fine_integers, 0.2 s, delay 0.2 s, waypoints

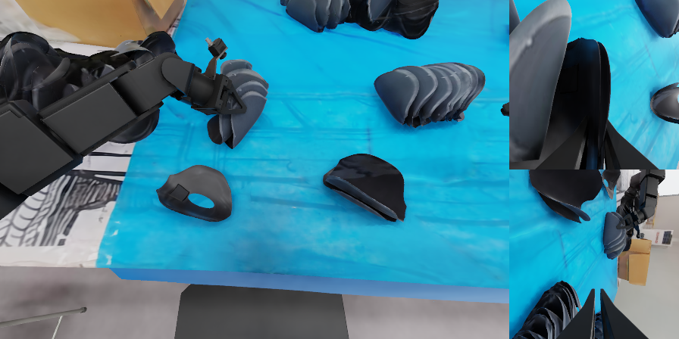R 490 -397 181, 17 88 -45, 13 43 89, 6. L 592 59 79, 19 -72 -67, -54 -65 54, 14. Base. Camera 217 25 451, 50 0 -86, 0 -100 0
49011,-39698,18087,3000,25947,16082,556,59243,5920,7922,22904,-5829,5054,1364,0,0,0

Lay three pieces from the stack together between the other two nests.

48962,-39628,18115,2988,25934,16135,699,57247,4515,8122,22846,-5913,4975,0,0,0,2
